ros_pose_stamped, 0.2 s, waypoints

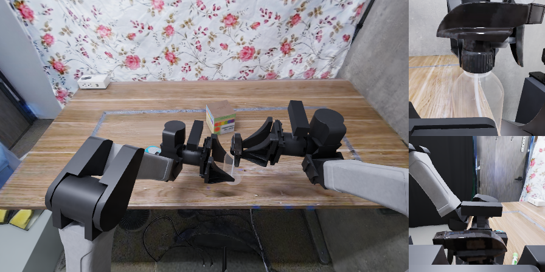R 358 -63 191, 15 99 -1, 99 -15 0, 28. L 360 -46 97, -19 -98 -3, -98 19 3, 56. Camera 7 30 615, 69 0 -72, -1 -100 -2
right_pose: {position: {x: 0.3579, y: -0.0632, z: 0.1910}, orientation: {x: -0.539, y: -0.461, z: -0.535, w: 0.459}}
right_gripper: {position: 0.0283}
left_pose: {position: {x: 0.3599, y: -0.0461, z: 0.0972}, orientation: {x: 0.466, y: -0.547, z: 0.434, w: 0.543}}
left_gripper: {position: 0.0562}

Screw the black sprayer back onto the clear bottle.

right_pose: {position: {x: 0.3571, y: -0.0630, z: 0.1858}, orientation: {x: -0.567, y: -0.428, z: -0.548, w: 0.440}}
right_gripper: {position: 0.0000}
left_pose: {position: {x: 0.3616, y: -0.0446, z: 0.0997}, orientation: {x: 0.495, y: -0.521, z: 0.466, w: 0.516}}
left_gripper: {position: 0.0153}
